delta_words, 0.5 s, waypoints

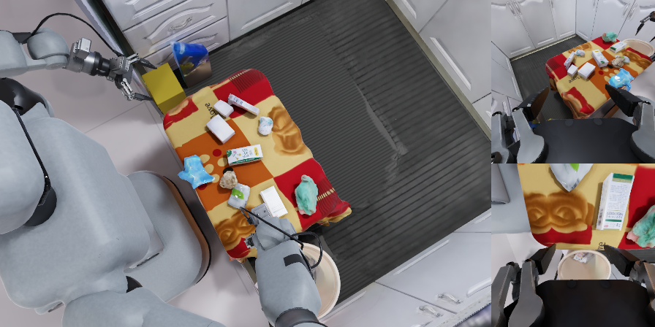R 60 1088 3, 1 100 2, 87 -2 49, 89. L -284 972 460, 78 62 -5, -6 0 -100, 100. Camera 1700, 0 98 21, 100 0 0

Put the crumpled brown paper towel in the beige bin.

R left 114 down 2 away 174 tipaway 7 ccw 12 tipleft 5 open 1 L right 0
